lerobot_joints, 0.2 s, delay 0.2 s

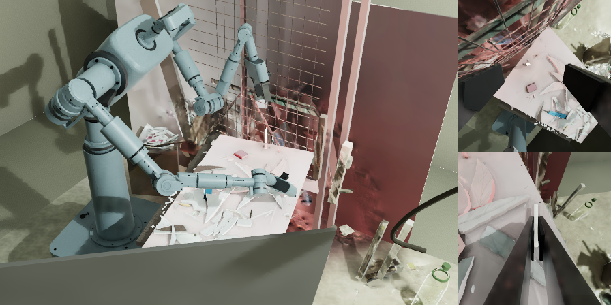R joints -2 92 45 -44 64 48 -57, 618 76 31, 24 66 -71, 94 -33 0, 5. L joints 2 109 -89 -119 27 143 -28, 410 395 275, 29 0 -96, 62 -76 19, 88. Camera 922 -1475 1290, -28 78 -56, 94 34 0
{"right_j1.pos": -2.2, "right_j2.pos": 91.8, "right_j3.pos": 45.4, "right_j4.pos": -44.2, "right_j5.pos": 64.0, "right_j6.pos": 47.6, "right_j7.pos": -56.9, "right_grip.pos": 5, "left_j1.pos": 1.7, "left_j2.pos": 108.6, "left_j3.pos": -88.7, "left_j4.pos": -119.4, "left_j5.pos": 27.3, "left_j6.pos": 143.0, "left_j7.pos": -27.6, "left_grip.pos": 100}

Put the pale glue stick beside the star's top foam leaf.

{"right_j1.pos": -2.8, "right_j2.pos": 92.3, "right_j3.pos": 46.1, "right_j4.pos": -42.5, "right_j5.pos": 65.0, "right_j6.pos": 46.6, "right_j7.pos": -59.1, "right_grip.pos": 1, "left_j1.pos": 1.7, "left_j2.pos": 108.6, "left_j3.pos": -88.7, "left_j4.pos": -119.4, "left_j5.pos": 27.3, "left_j6.pos": 143.0, "left_j7.pos": -27.6, "left_grip.pos": 100}
